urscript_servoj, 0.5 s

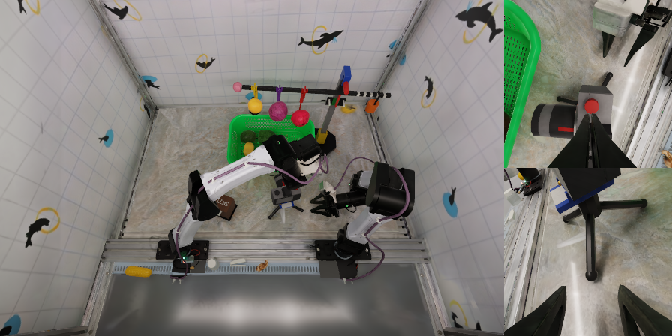R joints -18 98 32 -59 -58 -108, 160 -209 44, -1 89 -45, 94 -15 -31, 42. L joints -66 122 130 -79 3 9, 192 -125 201, 9 -30 -95, -96 -28 0, 0. Camera -177 1 945, 50 4 -87, 1 -100 -4
servoj([-0.3216, 1.7041, 0.5640, -1.0225, -1.0081, -1.8777]) # right
rq_move(144) # right
servoj([-1.1458, 2.1352, 2.2661, -1.3867, 0.0533, 0.1491]) # left
rq_move(255) # left

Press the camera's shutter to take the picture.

servoj([-1.1485, 2.1481, 2.3273, -1.4089, 0.0480, 0.1479]) # left
